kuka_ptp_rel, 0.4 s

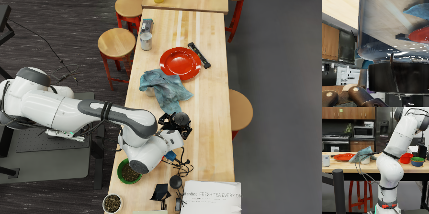R joints -86 24 62 -104 49 120 -105, 652 -172 181, 56 69 -46, -78 63 -1, 75. Camera 527 -544 1040, 3 45 -89, 100 -8 0

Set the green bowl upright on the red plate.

PTP_REL {A1 0.17, A2 -0.17, A3 -0.16, A4 0.10, A5 -0.23, A6 -0.01, A7 0.46}
GRIP(87.7)
